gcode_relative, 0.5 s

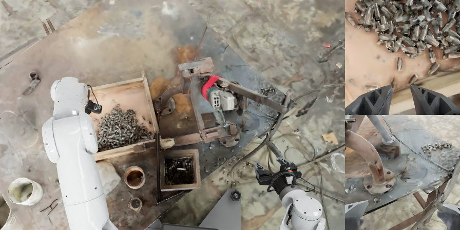R 350 -297 166, 77 25 -59, 28 -96 -4, 79. L 484 412 102, 8 0 -100, -99 6 -8, 19. Camera 64 46 1267, 37 2 -93, 11 -99 2

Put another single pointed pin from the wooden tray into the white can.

T2 G91 G1 X1.9 Y1.0 Z-11.3 A-0.1 B-0.2 C0.1 S19.5
